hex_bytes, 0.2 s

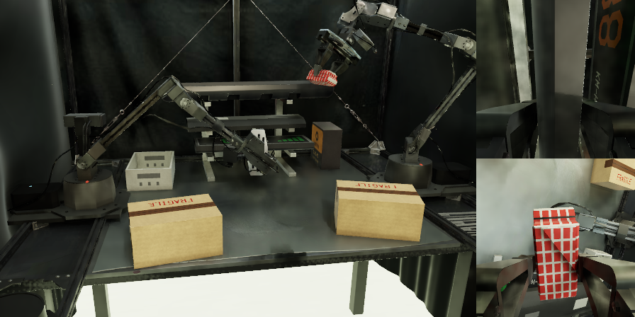R 243 107 1176, -48 84 -26, -75 -54 -37, 38. L 52 352 1320, -18 -1 98, 2 -100 0, 30. Camera 459, 0 29 96, 100 0 0

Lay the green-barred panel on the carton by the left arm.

800800800800800800FFF8078356CB800800800FFF
